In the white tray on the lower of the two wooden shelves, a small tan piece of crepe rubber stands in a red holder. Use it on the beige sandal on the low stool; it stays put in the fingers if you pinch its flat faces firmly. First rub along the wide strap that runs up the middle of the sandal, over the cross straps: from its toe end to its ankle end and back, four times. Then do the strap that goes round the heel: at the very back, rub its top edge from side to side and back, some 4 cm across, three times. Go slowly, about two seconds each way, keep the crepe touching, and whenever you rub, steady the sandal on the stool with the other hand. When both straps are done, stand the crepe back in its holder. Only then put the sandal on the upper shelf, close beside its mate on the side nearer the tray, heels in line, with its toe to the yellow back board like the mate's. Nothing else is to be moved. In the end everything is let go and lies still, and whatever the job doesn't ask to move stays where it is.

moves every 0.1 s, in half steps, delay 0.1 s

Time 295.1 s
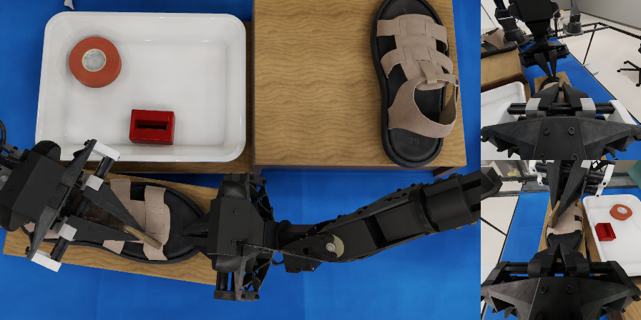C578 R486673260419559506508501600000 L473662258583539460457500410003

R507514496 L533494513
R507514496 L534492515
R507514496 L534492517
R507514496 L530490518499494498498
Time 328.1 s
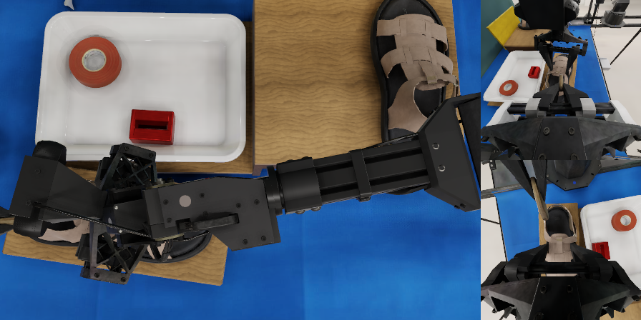C578 R459666266452587508519501598049 L439650262586552505504502400003

R508518498500502492490 L510484535498502501498
R506514498500502492490 L518494549499500498498
R503512497500502492490 L524502560
R502512499500502494490 L528512567502498493498
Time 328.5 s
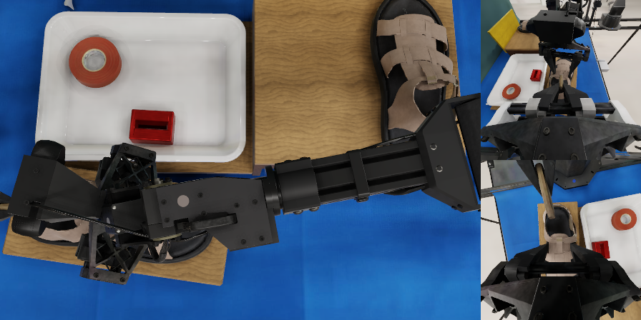C578 R459666266454588508520501598049 L442647268586551502503501400003

R500510500 L529518571501496489498
R502508499 L530522566502498487498
R502510499 L529526562504498486498
R502508499 L528528559503498489498
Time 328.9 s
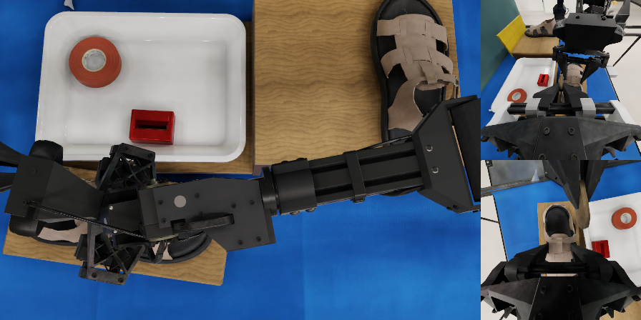C578 R459666266454589508520501598049 L447649278590544504504499400003

R502510499 L525530557504498493498
R502510499 L524532553504498501498
R502508499 L525536551504498507498
R502508499 L526542547501500518498
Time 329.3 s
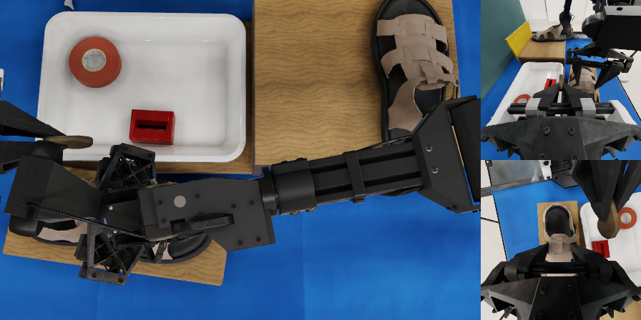C578 R459666266455589508520501598049 L453652287591541506506500400003

R501508498 L526546547501502525498
R500506500 L534540544498502530498
R502508499 L539532541496504530498
R502508499 L540530536496506535498
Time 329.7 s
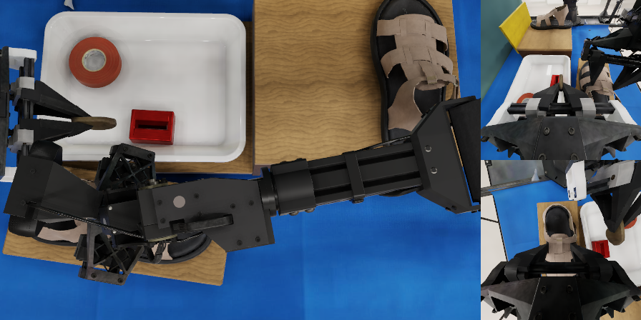C578 R459666266455589509520501598049 L458660295583555504505500400003

R502508499 L539528532499506534498
R502508499 L528518523503508524498
R502508499 L522518519504506522498
R499508498 L520516517501502518498
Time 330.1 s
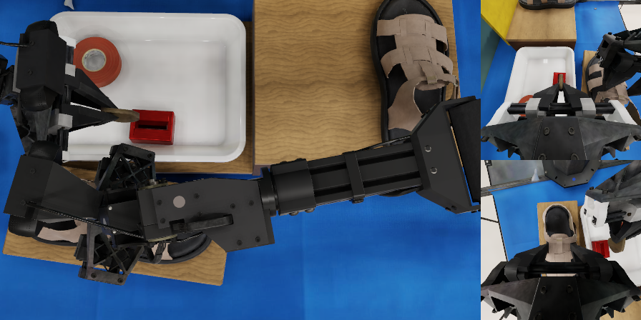C578 R459666266455589509520501598049 L463665299572570500500499400003

R501508498 L521512515503502516498
R502508499 L516512512501502512498
R501508498 L513510509501500510498
R500506500 L509508508498498509498
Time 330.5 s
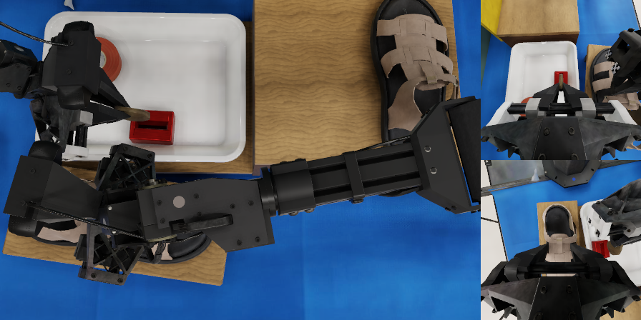C578 R459666266455589509520501598049 L466669300564577499498500400003

R502508499 L506504507
R499504498 L505504503499498504498
R499506498 L505506503499498504498
R502508499 L504506501499498504498
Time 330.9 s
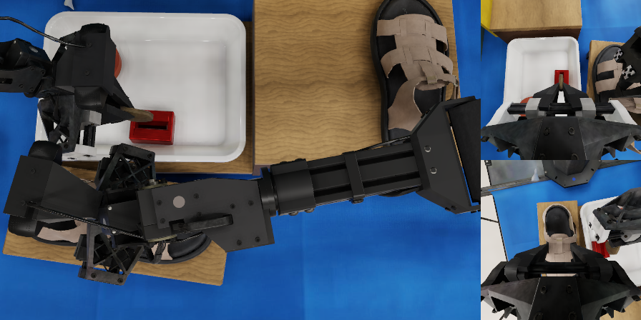C578 R459666266455589509520501598049 L466671300559581499498500400003

R501508498
R501508498 L504494499
R501508498 L504490499
R500508500 L503490497
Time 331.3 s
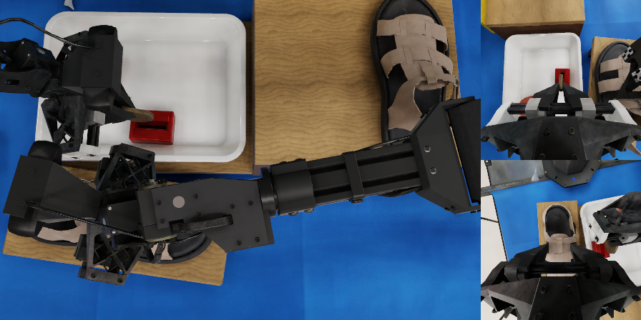C578 R459666266455589509520501598049 L466672301557582499498500400003

R500508500 L504490499
R502508501 L505490496
R500508500 L503492497
R500508500 L504490499
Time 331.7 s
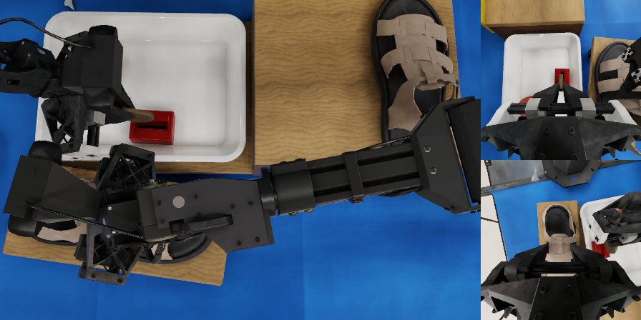C578 R459666266455589509520501598049 L467672300558582499498500400003

R502508499 L502492501
R501508498 L502496501
R501508498
R502508499
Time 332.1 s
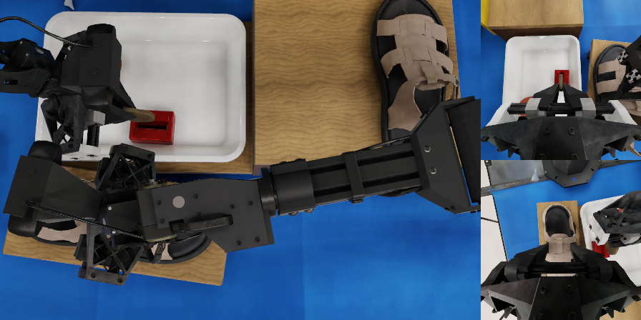C578 R459666266455589509520501598049 L467671300559581499498500400003

R500508500
R500508500
R501508498 L502504501
R501508498 L504508499501502502498
R501508498 L508516498501506502498
R500508500 L512526497501508504498
R500508500 L510530497
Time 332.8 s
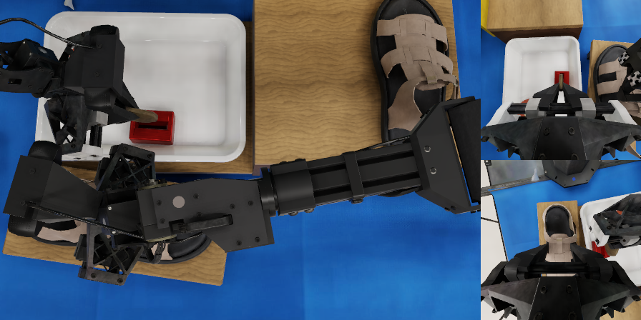C578 R459666266455589509520501598049 L468673300559581498496500400003

R502508499 L508530498
R500508500 L505522496
R500506500 L499524496
R500508500 L497524497
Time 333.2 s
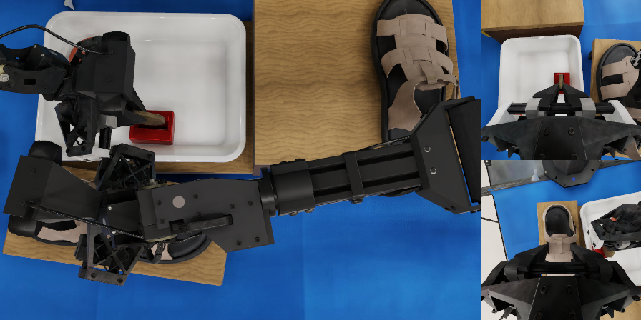C578 R459666266455589509520501598049 L470676300559581498496501400003

R499506498 L497522497
R501508498 L493526496
R501508498 L490528495
R499506498 L488528493
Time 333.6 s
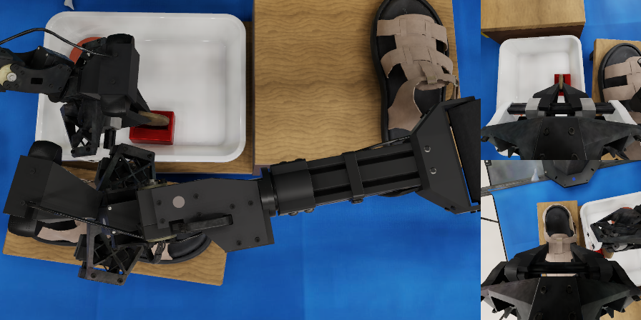C578 R459666266455589509520501598049 L471677301560580498495501400003

R500508500 L486526494
R500508500 L486520496
R501508498 L486520496497502505498
R501508498 L484518496499502504498
